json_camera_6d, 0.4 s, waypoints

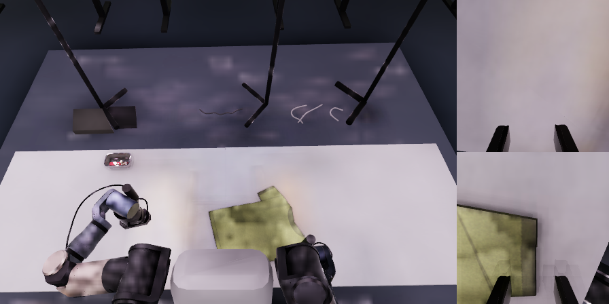R 299 510 1220, -3 54 84, 12 84 -53, 37. L -389 314 1218, 1 52 85, 98 -19 10, 39. Camera 1336, -1 -53 -85
{"right": {"position": [0.299, 0.510, 1.220], "rotation": [0.993, -0.083, 0.089, 0.117, 0.840, -0.529], "gripper": 0.037}, "left": {"position": [-0.389, 0.314, 1.218], "rotation": [-0.216, -0.830, 0.514, 0.976, -0.192, 0.101], "gripper": 0.039}}

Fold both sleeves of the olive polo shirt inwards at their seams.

{"right": {"position": [0.299, 0.516, 1.229], "rotation": [0.993, -0.082, 0.089, 0.117, 0.841, -0.528], "gripper": 0.038}, "left": {"position": [-0.389, 0.314, 1.218], "rotation": [-0.216, -0.830, 0.514, 0.976, -0.191, 0.101], "gripper": 0.039}}
